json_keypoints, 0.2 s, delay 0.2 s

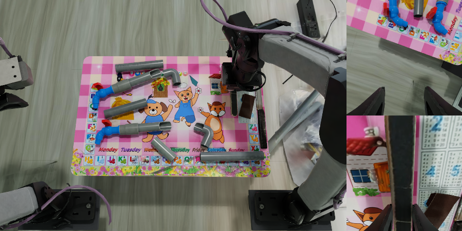R 331 -174 41, -4 0 -100, -3 -100 1, 19. L 244 350 202, 11 -32 -94, -94 -35 1, 40. Camera 55 7 715, 27 0 -96, 0 -100 0
{"right": {"points": [335.9, -173.9, 161.3, 331.7, -155.1, 41.3, 330.6, -193.7, 41.5]}, "left": {"points": [231.0, 388.7, 314.7, 216.4, 339.5, 202.2, 272.5, 360.1, 201.8]}}

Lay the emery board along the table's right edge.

{"right": {"points": [334.7, -179.9, 145.5, 334.9, -162.9, 25.5, 333.2, -197.0, 25.6]}, "left": {"points": [231.0, 388.7, 314.6, 216.1, 339.3, 202.1, 272.7, 360.1, 201.7]}}
